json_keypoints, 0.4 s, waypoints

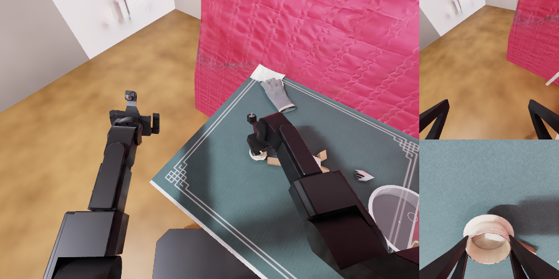R 527 -164 44, -1 0 -100, 38 -92 0, 49. L 613 260 149, 84 8 -54, 1 -99 -14, 99. Base. Camera 218 26 667, 50 -1 -87, -1 -100 1
{"right": {"points": [529.0, -163.3, 164.3, 514.3, -131.8, 44.4, 540.6, -195.5, 44.2]}, "left": {"points": [512.2, 250.8, 213.9, 612.8, 201.5, 140.5, 612.2, 319.4, 156.9]}, "base": [0.0, 0.0, 0.000]}

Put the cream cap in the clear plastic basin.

{"right": {"points": [505.2, -248.6, 212.7, 494.3, -221.0, 93.0, 514.9, -273.8, 92.4]}, "left": {"points": [512.1, 250.8, 213.9, 612.9, 201.4, 140.7, 612.2, 319.3, 157.2]}, "base": [0.2, 0.2, 0.004]}
